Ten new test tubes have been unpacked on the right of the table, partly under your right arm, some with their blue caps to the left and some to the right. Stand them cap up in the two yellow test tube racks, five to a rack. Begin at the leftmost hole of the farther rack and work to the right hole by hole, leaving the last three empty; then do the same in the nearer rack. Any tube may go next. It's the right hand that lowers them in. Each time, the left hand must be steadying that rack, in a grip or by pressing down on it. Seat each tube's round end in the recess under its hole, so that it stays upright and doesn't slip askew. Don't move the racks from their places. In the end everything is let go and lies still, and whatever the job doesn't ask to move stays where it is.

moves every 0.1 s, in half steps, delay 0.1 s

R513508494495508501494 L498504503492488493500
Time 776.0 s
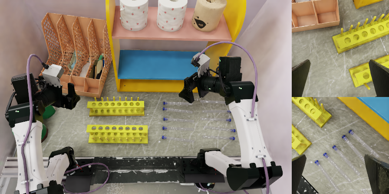C558 R551660366437556553570511571090 L431667359531555578595492468090

R524516487489514503494 L494508506486478489500
R552536480475536506490 L497518510471460475494
R577548474465558507493 L498524511460446466494
R596562469454582510489 L499528513447428456492
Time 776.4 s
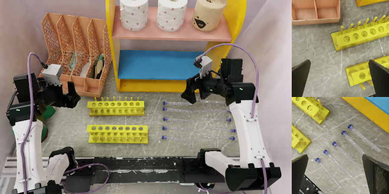C558 R555664365441559555575516564082 L431670359527559576596484479087

R607574466446596512493 L497528517438416451495
R611582467442604514490 L498530520437408450493
R611588467441608516494 L500536519437404450500
R610590466444610515489 L507536516439400454494
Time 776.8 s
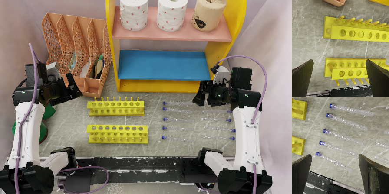C558 R571674361465571560593530519070 L432678362518578560590463522078

R606588464445610514493 L510536515439398458500
R606588459448610513489 L513534517440396464494
R608588458448612513493 L515534518440394468500
R608592449451614512489 L519534519439394473494
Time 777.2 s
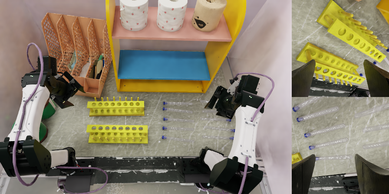C558 R588688356490585551586533461059 L434686364512592538561463570072

R609588444452614510494 L520536517437394476500
R605588439453614509490 L519538519442404479494
R605584439456614506493 L518542520446412481500
R594582445460606504489 L511548516459434487500
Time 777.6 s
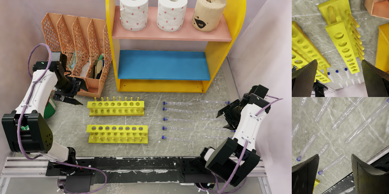C558 R603702347505596528548522415047 L438693368511598514518484597066

R587578450464598502493 L508554514471454490500
R563572466472574500495 L504544500483476494500
R545568476479556499500 L505536491489490495500
R522556483487532499500 L503524488492496498500
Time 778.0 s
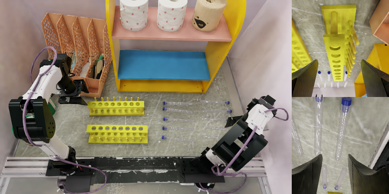C558 R614714340508599506507505400039 L439700370513599502496498600065

R508544486490518501500 L503514490494498499500
R506526490494508499500 L504508493
R505514491496506500500 L504506493
R507506492497506498500 L503506490495498497500
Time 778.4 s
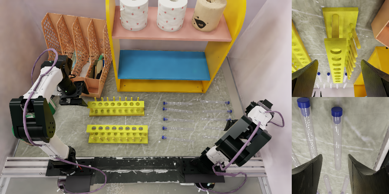C558 R615721339507600501499502400039 L439702370513599502495499600065

R505504491497504498500 L503506490494500499500
R503504490494504499500 L503506490494500499500
R502504489494504499500 L502504492
R502502489496504500500 L503500495
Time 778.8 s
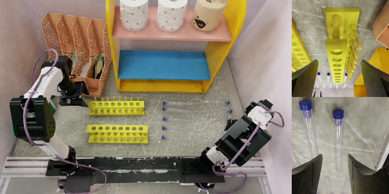C558 R616721339508600502498502400039 L439703370513599501494500600065

R501502491 L502498497
R498502492 L502498497
R498500496 L502500497
L502498497
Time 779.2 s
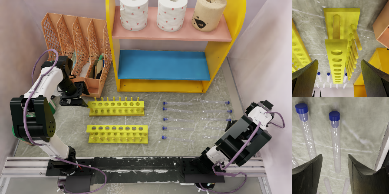C558 R616721338509600500496501400039 L439703370513599500494500600065

hold
hold
hold
hold
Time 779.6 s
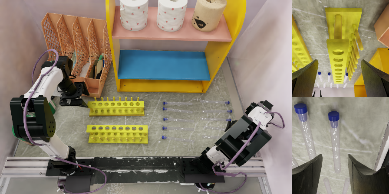C558 R616721338509600500496500400039 L439703369513599500494501600065

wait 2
R499510506502498504500 L502512508504500500500
R495522511505496508500 L503522514507502500500
R494538510505496510500 L504538512507502500500
R492550509506496513500 L505550510505502499500
R493548508505498510500 L504550509
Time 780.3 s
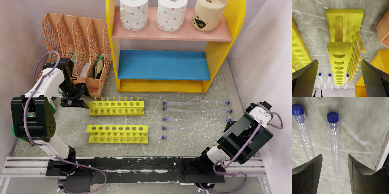C558 R615725338505600499496499400039 L440706369513599499495501600065

R496542507505498508500 L504546509503502499500
R496528507504496505500 L502534508
R497520505504496505500 L501524505503500499500
R497510505505496503500 L501514503
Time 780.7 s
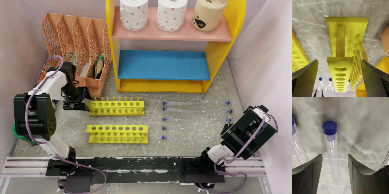C558 R614731338502600498496498400039 L441712368514599498496503600065

R497506505505496503500 L500508504
R497504505505496503500 L500506504
R497504505505498503500 L500506504
R498504503 L500506504
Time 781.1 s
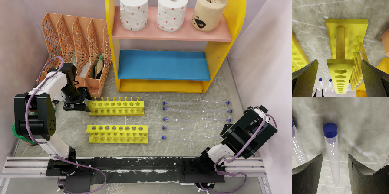C558 R614731338501600498496498400039 L441713368514599498495502600065

R498502503 L498506503
R496502502 L498506503
R496502502 L499504502
hold
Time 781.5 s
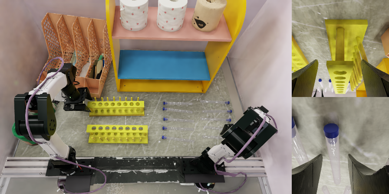C558 R614732338500600500496500400039 L441713368514599499495502600065

hold
hold
hold
R500500500498500499462 L500500500499500502460
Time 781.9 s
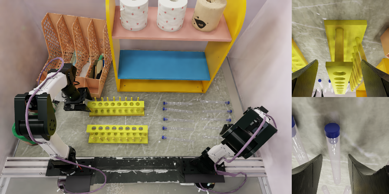C558 R614732338500600501497501400039 L441714369514599499495501600065

R500500500498500499462 L500500500499500502460
R500500500498500499474 L500500500499500502464
R501500498498500499488 L500500500500500500483
R503500499498500499488 L500500500500500500482
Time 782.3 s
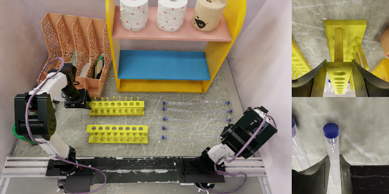C558 R613732338500600501497501400013 L441714369514599499495501600037

R501500498498500499488 L500500500500500500482
R494484494498498503490 L498500499
R486470489496498507490 L498502499
R469440505505486508490
R455410524516474505490
R428394564536452498490
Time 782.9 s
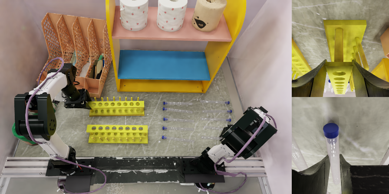C558 R611730337496600498499498400013 L441714369514599499495501600037

R401392594551436496490
R371406604555426498490
R358416608556424501490
R355420609558424500490
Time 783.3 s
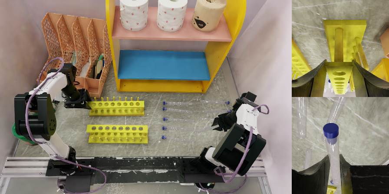C558 R596717349498598518533517407013 L441714369514599499495501600037

R353418612561426500490
R350410617567428501490
R344402618573428502490
R337396614577430504490
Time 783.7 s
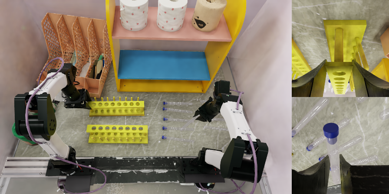C558 R575711358488594532565532431013 L441714369514599499495501600037

R330390607579430505490
R323384599579432508490
R318382593581432509490
R315382582583436510490
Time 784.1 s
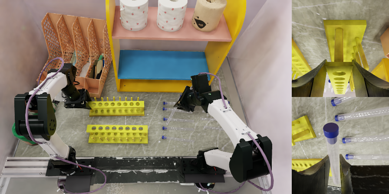C558 R546700369467580550585549478013 L441714369514599499495501600037

R311378573584438511490
R308370562588444513490
R303364556590446517490
R300360545593450521490
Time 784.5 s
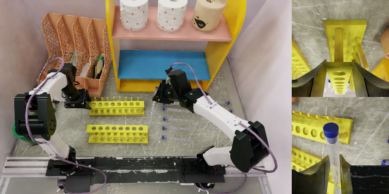C558 R518693373447564555584550522013 L441714369514599499495501600037

R300358538593454524490
R298352529597456528490
R297346522600458532490
R298346513602462536490
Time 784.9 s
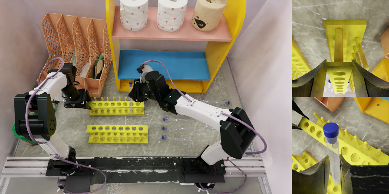C558 R489685374429543555570540559013 L441714369514599499495501600037

R299348504601462538490
R314364498597466537490
R330376491589466538490
R373406493574472533490
